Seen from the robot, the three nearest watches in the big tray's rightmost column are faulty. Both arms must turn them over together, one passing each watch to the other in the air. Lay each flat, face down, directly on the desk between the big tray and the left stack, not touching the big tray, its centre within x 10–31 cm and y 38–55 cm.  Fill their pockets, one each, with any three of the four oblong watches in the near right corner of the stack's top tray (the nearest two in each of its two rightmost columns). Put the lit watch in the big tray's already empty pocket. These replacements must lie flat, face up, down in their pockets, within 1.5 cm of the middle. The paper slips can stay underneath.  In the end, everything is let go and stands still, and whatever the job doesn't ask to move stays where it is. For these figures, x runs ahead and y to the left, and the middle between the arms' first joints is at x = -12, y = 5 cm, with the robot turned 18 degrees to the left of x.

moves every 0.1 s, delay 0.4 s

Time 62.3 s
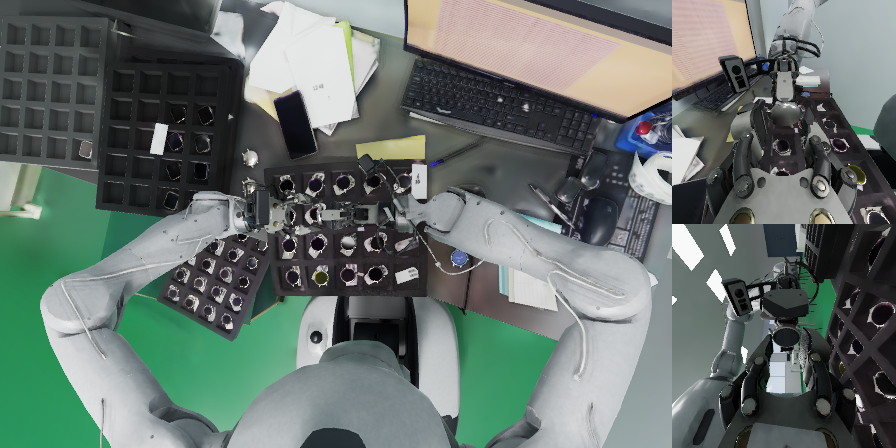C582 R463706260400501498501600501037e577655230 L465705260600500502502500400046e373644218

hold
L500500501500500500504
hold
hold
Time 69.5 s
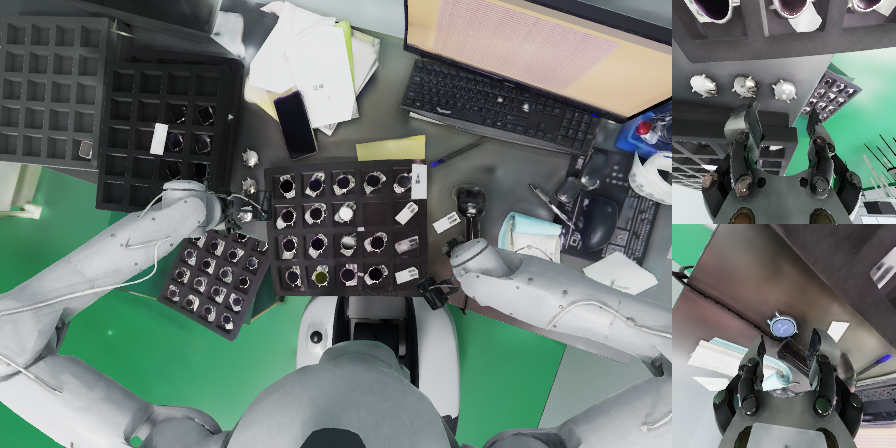C582 R539743234500600502437499578059e604643210 L405734262501600501501501400059e369617215

R501504501
R501502500500500499494
R501501500500500499494e497497504
R500501500500500500488
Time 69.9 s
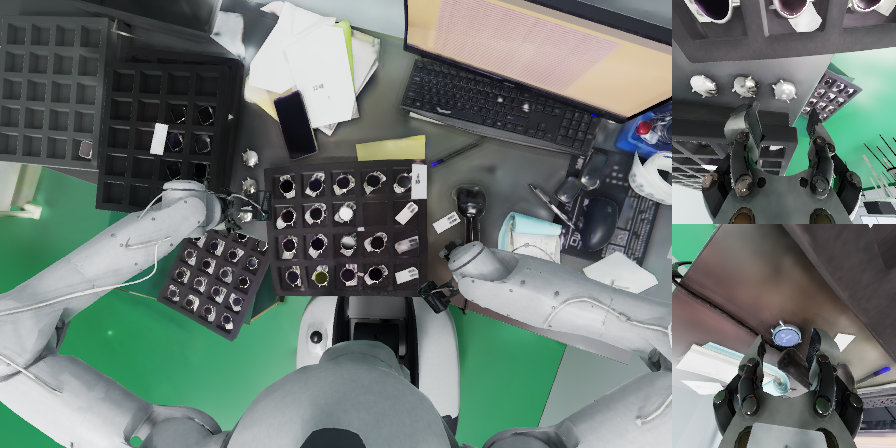C582 R539747233500600501434499575059e602643212 L405734262501600501501501400059e369617215

R500500500500500500488
R500500500500500500488
R500500500500500500488
R500500500500500500488
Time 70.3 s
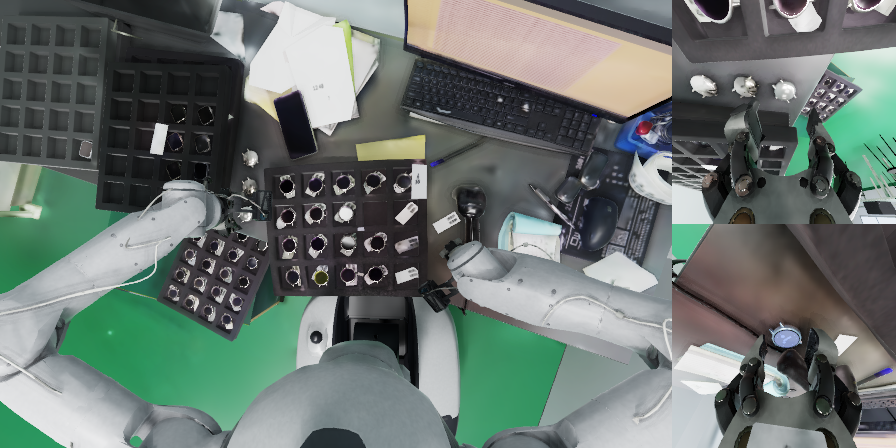C582 R539748233500600501434499575051e602642213 L405734262501600501501501400059e369617215

R500500499500500500490
R500501499500500500491
R500501500500500500494
R500500500500500500494
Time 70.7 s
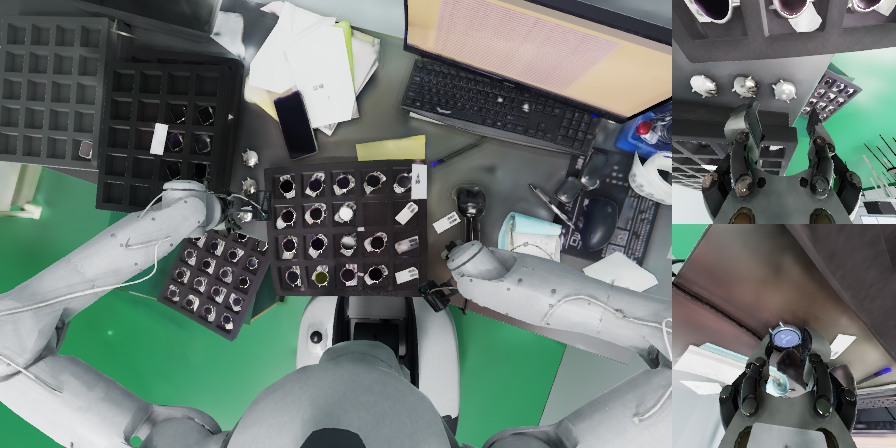C582 R539748233501600502434499575037e602642213 L405734262501600501501501400059e369617215

R500493500500500500504 L500494500500494500500
R500485499 L499489501500488501500
R500473501 L496483505501484501500
R500466503 L494481507501482500500
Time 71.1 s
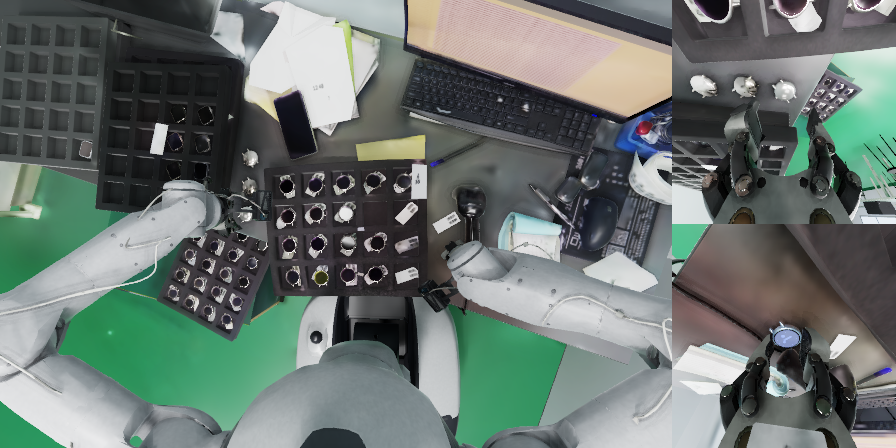C582 R539747233501600501434499575037e602641212 L405734262501600501502501400059e369616214

R489468509501504501500e497480506 L490482511501481500494
R480474513501509500500e486481518 L487483514501481500494
R473482518502509499500 L484486516501480501488
R469488519502509500500 L483489517501480501488e497504496
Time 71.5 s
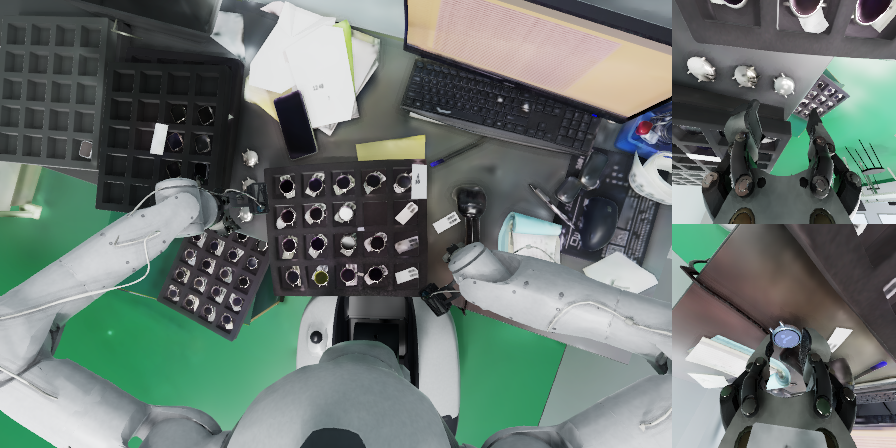C582 R539738232500600500435500576037e602637213 L403728263500600501525501403059e368615213

R467491519501509500500 L483492517501481500491e497506498
R467493518501509500500 L483494516501481500500
R467495518501510500500 L482497516500481501500
R467496516501510500500 L482498516500481501500
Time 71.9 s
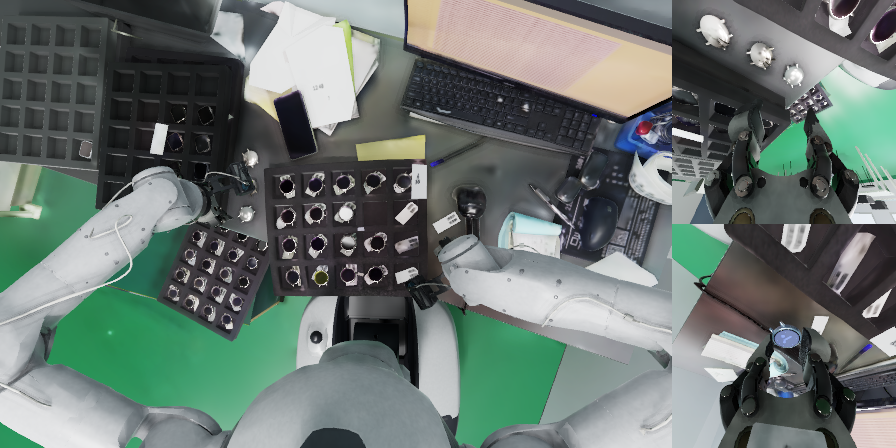C582 R530732237501600500446500584037e597633219 L398723268498600501548502412047e367614211

R466497517501509500500 L482500516501481501500
R466498516500509500500e472511516 L482501516501481500500
R466499516500510500500e472513514 L482503516500481500500
R465501515500511501500 L482504516500480501500
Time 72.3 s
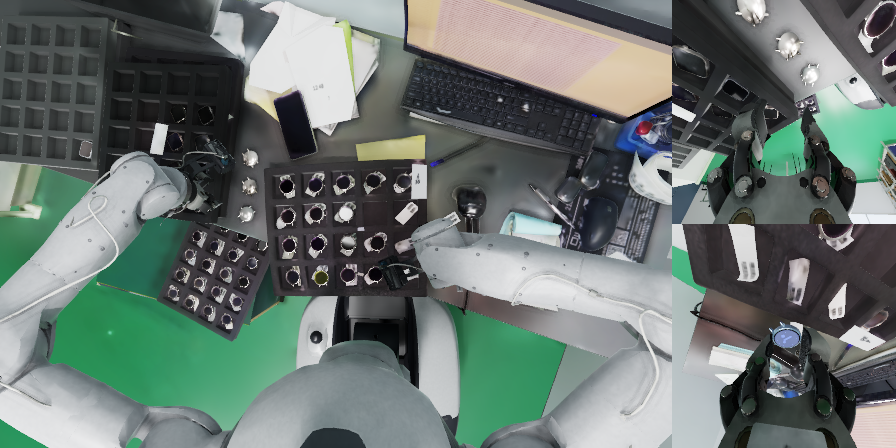C582 R518730245501600501460500592037e586633228 L391721274498600501570502429043e367615212

R465502515500510500500 L483506515500481501500e503514507
R468502514500509500500 L484507514500483501500e503515507
R478501509501505500500 L490506509500488500500
R483502507500505500500 L493506507500490500500
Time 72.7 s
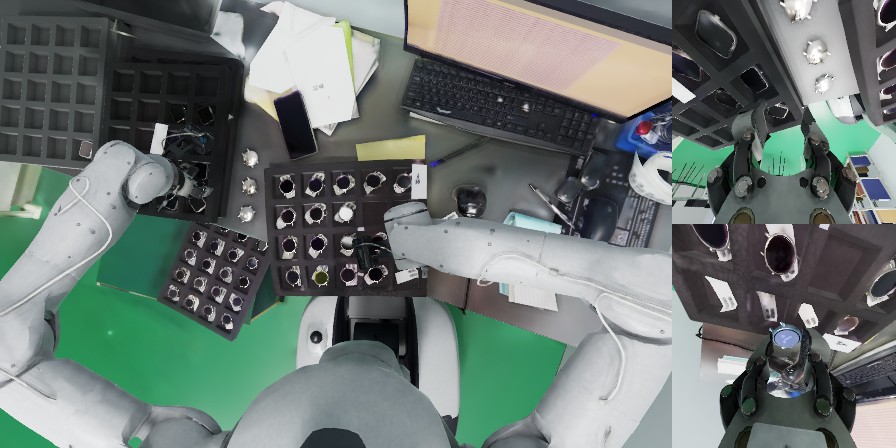C582 R506729251501600501474500597037e576636234 L385722280498600501587502451043e368617214

R483503507500505500500 L494507507500490500500
R483503508500505501500 L493507506500491501500
R486503505500504500500 L494506505500493501500
R490502503500503500500 L497505504500495500500
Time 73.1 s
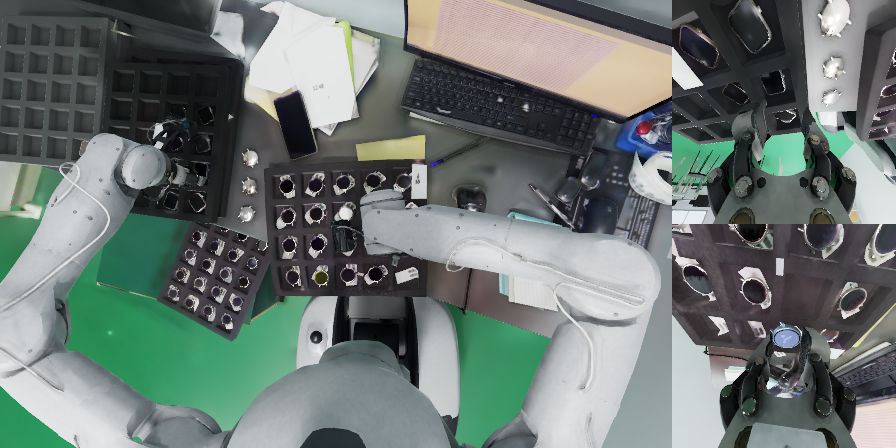C582 R497730256502600501484500599037e566638238 L380724285498600501595503469043e369621216

R492502502500502500500 L498505503500495500500
R494503502500503500500e492496502 L499505502500495500500
R495504502e492496502 L499505502500495500500
R496503503500502500500 L499505502500495500500
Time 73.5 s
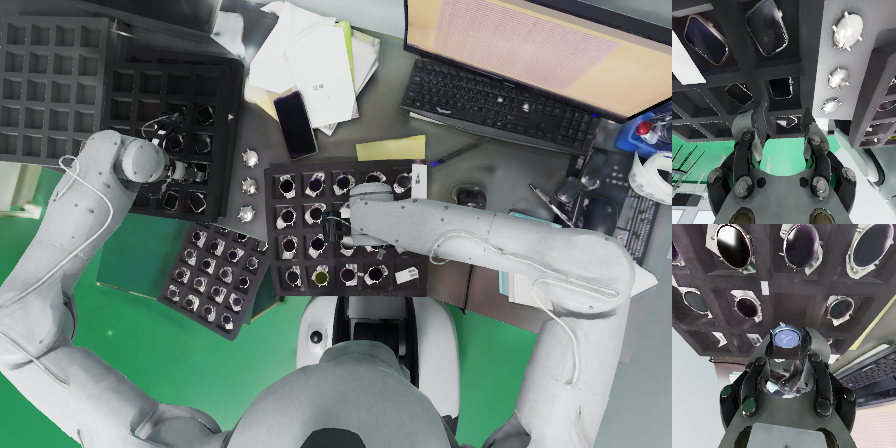C582 R491732259501600501490499600037e561640240 L378726286497600500598503480043e371623218

R495503503500503500500 L499504502500496501500
R494504502 L499504501500496501500
R495503500500502500500 L500503501500497500500
R498501500 L500502501
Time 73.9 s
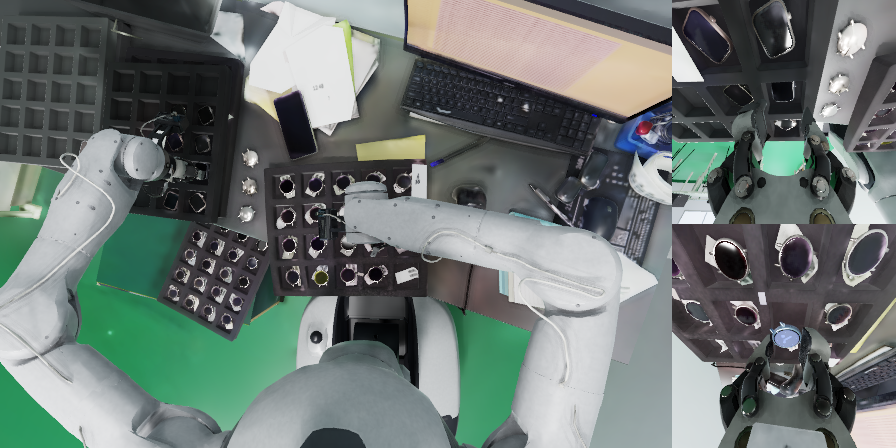C582 R490733260502600501493499600037e559640240 L377728287497600500599503486043e371624219

hold
hold
hold
hold
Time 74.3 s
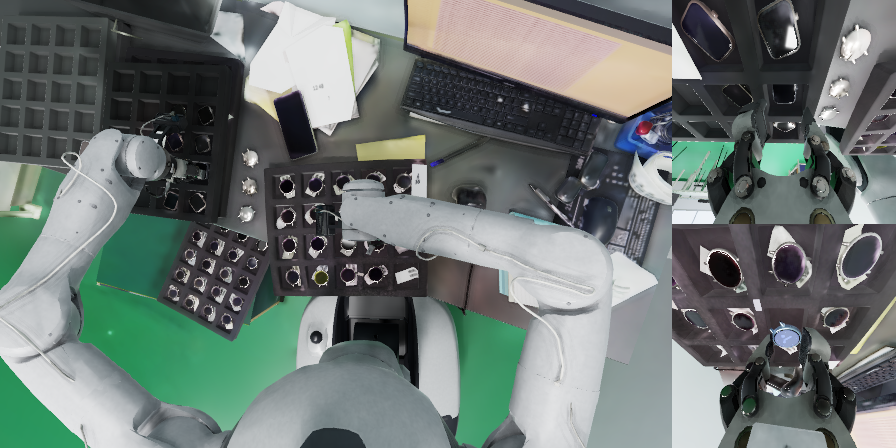C582 R488734260502600501496499600037e557640240 L377729287497600500599503490043e372625219

R498504500
R497508500500500501500
R498513500
R500516500
R501515499
R501512499
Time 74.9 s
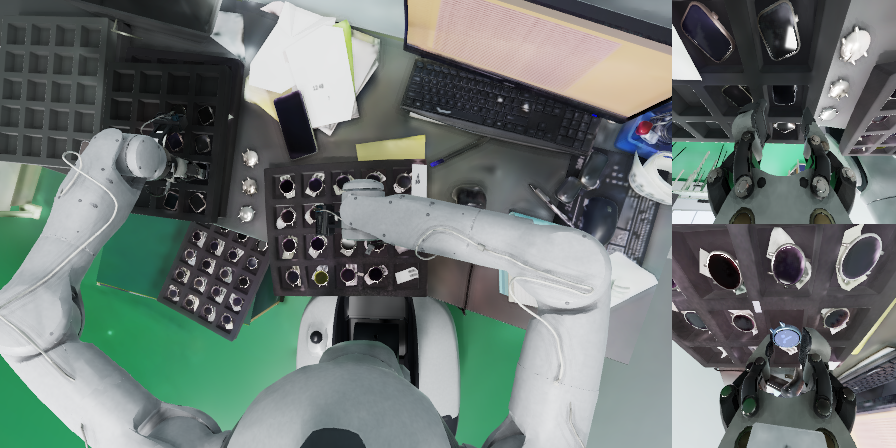C582 R488736261501600501497499600037e556642240 L377729287497600500599503490043e372625219

R501510499
R501510499
R501508499
R501506500
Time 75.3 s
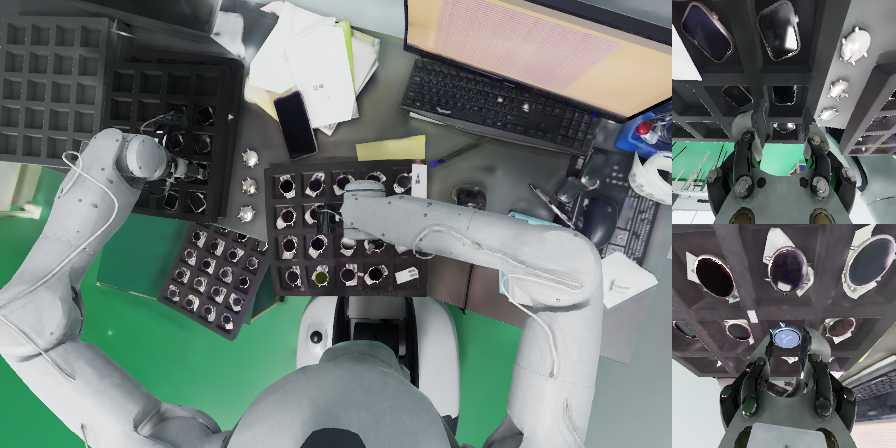C582 R488741261501600501497499600037e556644240 L377729287497600500599503490043e372625219

R500503500500500500514
R500501499500500500506
hold
hold
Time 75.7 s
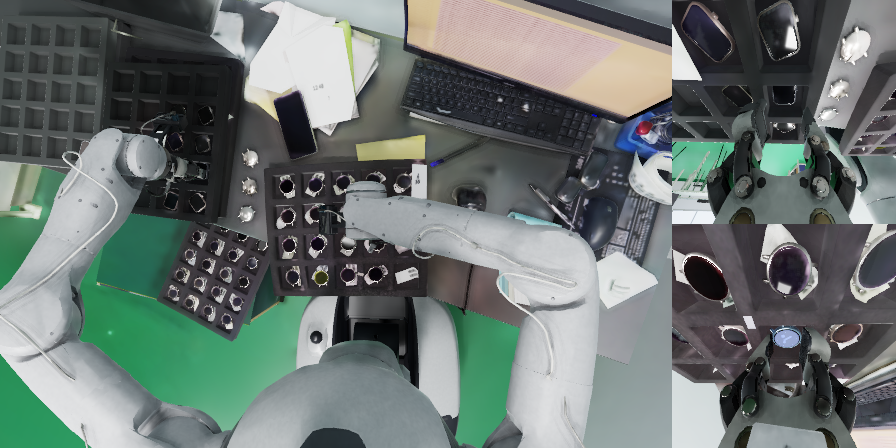C582 R488744261501600501497499600038e555645240 L377729287497600500599503490043e372625219

hold
hold
R500495500
R500489500
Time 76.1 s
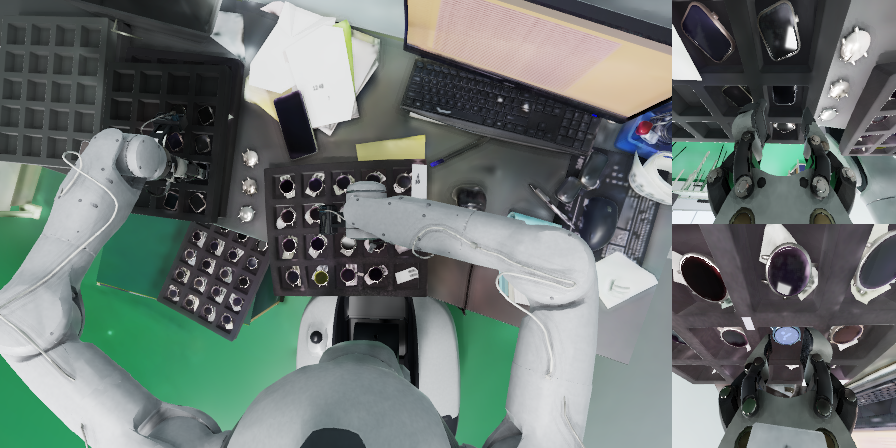C582 R488744261501600501497499600041e556645240 L377729287497600500599503490043e372625219

R500476500
R499466501
R506464502501501503500
R513466502501503506500
R525474500501504507500
R530479500501504507500e549495485
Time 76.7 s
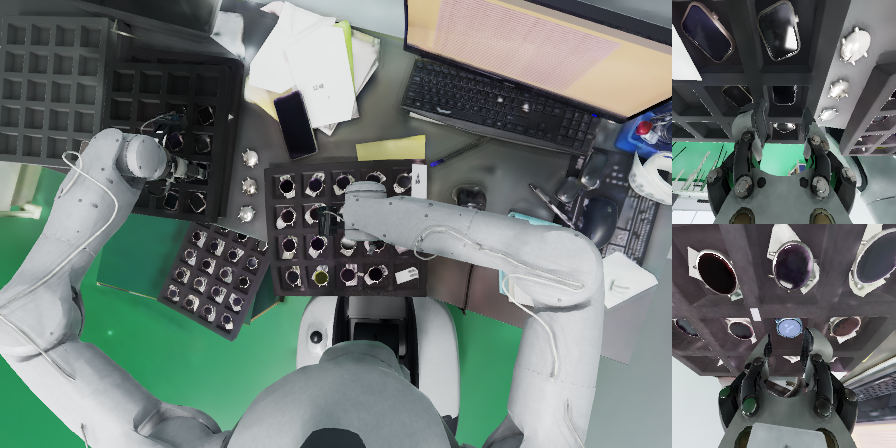C582 R488736260501600500497500600042e559642240 L377729287497600500599503490043e372625219

R534485498501504507500e550499480
R534488497501505507500
R536491496501505507500
R537491497501504507500
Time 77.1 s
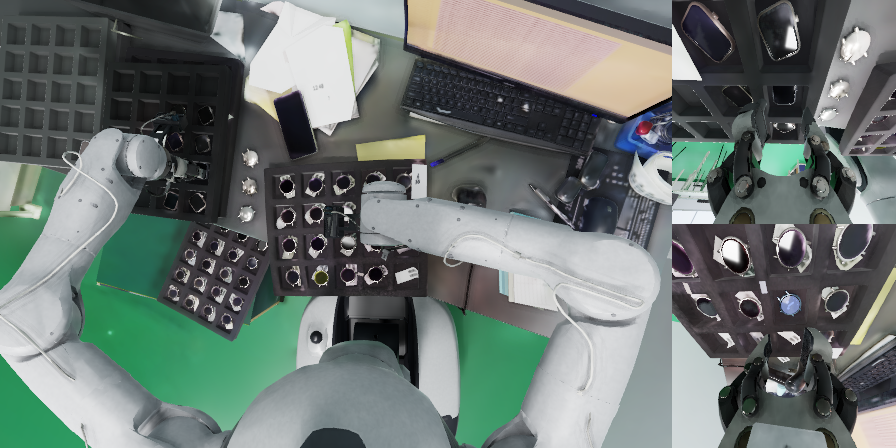C582 R498725258491600502501498600042e574637235 L377729287497600500599503490043e372625219

R538492497501504507500
R537492497501505507500
R537493497500505506500e538506460
R537494497501505506500e534507458
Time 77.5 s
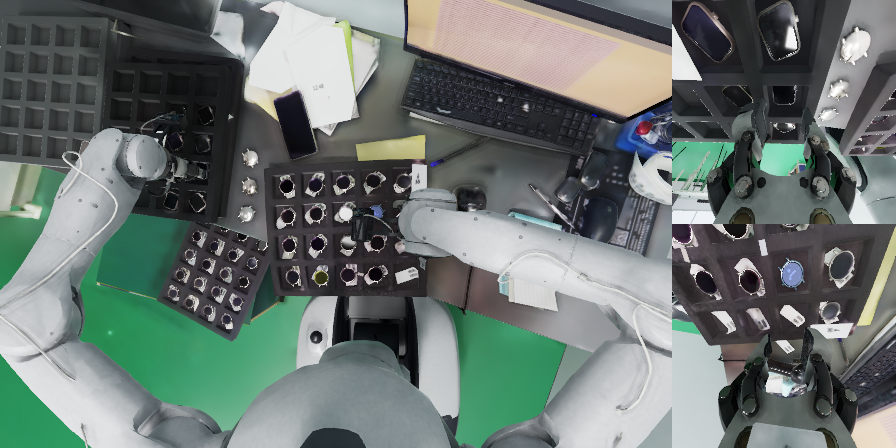C582 R511722256482598504506497600042e591636224 L377729287497600500599503490043e372625219

R537495497501505507500
R537496495500505507500
R538496497501505507500
R538496496501505506500
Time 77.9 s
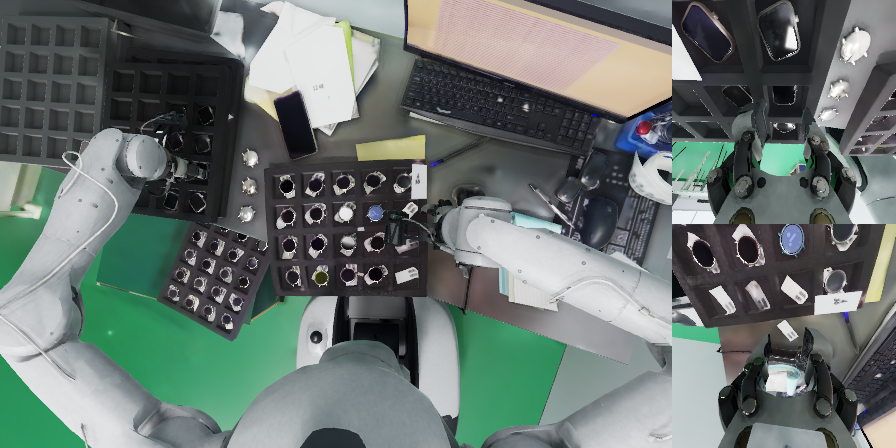C582 R523719254474596506511497599042e603637211 L377729287497600500599503490043e372625219

R538495496500505506500
R537495496501505507500
R539495498501505506500
R540495497501505506500
